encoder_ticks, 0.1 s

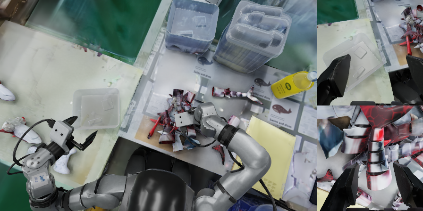R joints -111 -55 102 -12 35 38 60, 272 -99 92, -2 0 -100, 93 37 -2, 50. L joints 39 66 106 -36 -63 86 -59, 161 276 231, 74 -33 -58, -38 -92 4, 80. Camera 149 39 858, 20 2 -98, 19 -98 2
785,1426,3204,1908,2445,2476,2732,50,2492,2798,3250,1641,1328,3021,1377,80

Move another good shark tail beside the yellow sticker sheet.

848,1456,3220,1925,2426,2476,2665,50,2492,2798,3250,1641,1328,3021,1377,80
